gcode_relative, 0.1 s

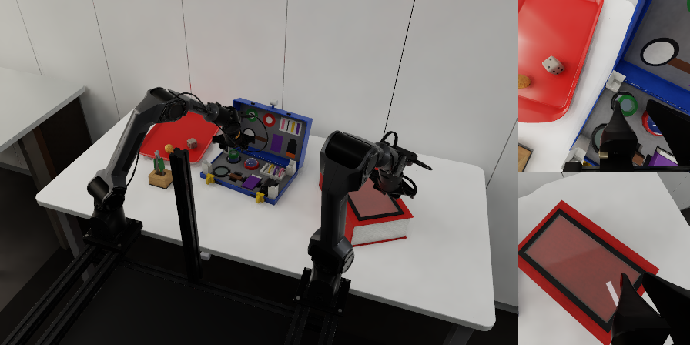R 308 -420 152, 47 -18 -87, -37 -93 0, 25. L 476 122 66, 48 16 -86, 33 -95 0, 46. Camera -697 -347 991, 74 24 -63, 31 -95 1

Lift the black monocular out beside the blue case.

T2 G91 G1 X-9.5 Y-20.1 Z5.2 A0.0 B3.1 C-2.4 S51.9
